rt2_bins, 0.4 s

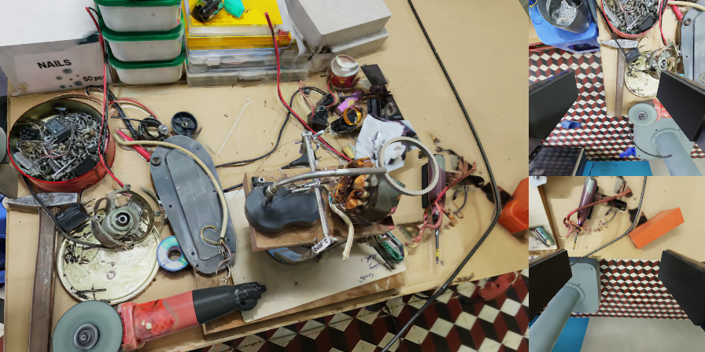R 379 -410 287, -5 0 -100, 3 -100 0, 88. L 474 392 236, 7 0 -100, -4 -100 0, 82. Camera 298 191 629, 34 -25 -91, -20 -96 19

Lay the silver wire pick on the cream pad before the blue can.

0 128 128 128 128 128 128 1 171 53 104 117 90 89 55
